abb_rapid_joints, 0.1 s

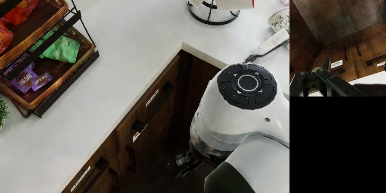R joints 12 -43 19 -149 9 114 16, 310 185 230, 12 -2 -99, -11 99 -3, 88. Camera 79 403 920, 51 -21 -83, -39 -92 0
MoveAbsJ [11.6,-43.4,18.8,-148.9,8.7,113.8,15.8], vmax, fine, tool0;
g_MoveTo 87.6;

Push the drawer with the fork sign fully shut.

MoveAbsJ [7.0,-31.8,19.0,-145.6,2.9,124.7,12.1], vmax, fine, tool0;
